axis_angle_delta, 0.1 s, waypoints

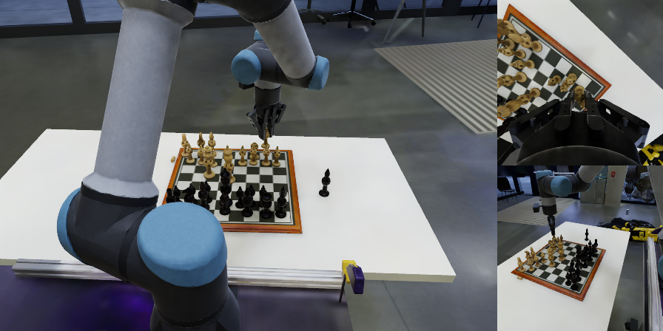R 614 -131 108, -2 1 -100, 60 -80 -1, 20. Camera -351 -99 685, 81 2 -59, 2 -100 -1

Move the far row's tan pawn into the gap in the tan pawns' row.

position: -1.1 5.7 5.8; rotation: -0.03 -0.10 0.99 11.2; gripper: 0.0
